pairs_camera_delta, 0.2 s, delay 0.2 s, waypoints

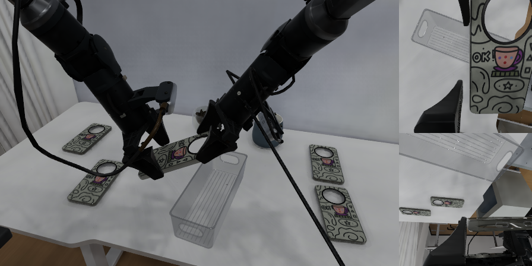R 10 19 531, -59 68 44, -3 53 -85, 80. L -76 43 547, 46 75 47, -1 54 -84, 98. Camera 516, 0 -84 -54

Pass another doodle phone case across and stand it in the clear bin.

R: position x=+5 y=-26 z=+4 rotation rx=+7.0 ry=-6.0 rz=-11.7 grip=-11 | L: position x=-29 y=-24 z=-5 rotation rx=-1.9 ry=-5.0 rz=-0.5 grip=+1
